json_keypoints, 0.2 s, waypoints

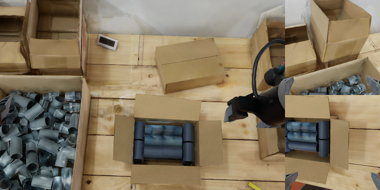R 332 -222 236, 0 31 -95, 1 -95 -31, 77. L 358 298 275, 78 -22 -58, -27 -96 0, 78. Camera 99 -21 911, 39 2 -92, 4 -100 0
{"right": {"points": [332.2, -259.0, 350.1, 332.0, -175.9, 250.8, 332.9, -268.4, 221.0]}, "left": {"points": [264.0, 324.0, 345.0, 344.7, 250.8, 274.7, 371.1, 345.6, 275.1]}}

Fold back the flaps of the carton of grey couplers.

{"done": true}
